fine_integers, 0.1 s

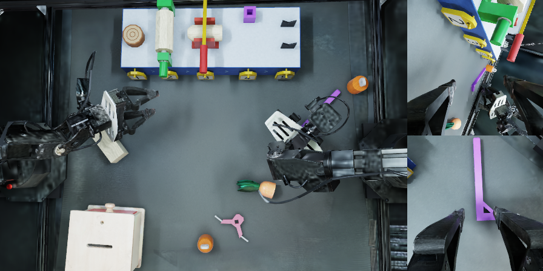R 84 -233 59, 44 -43 -79, -71 -70 -1, 36. L 133 124 118, 47 -74 -49, 42 -30 86, 61. Camera -5 -37 868, 8 6 -99, 0 -100 -6
8404,-23261,5855,25456,-10652,8876,3596,13326,12399,11833,19349,7772,2195,6089

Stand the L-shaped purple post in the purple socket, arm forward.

8467,-23813,5432,25232,-10366,9110,3564,11172,16400,10281,21220,8239,197,6140
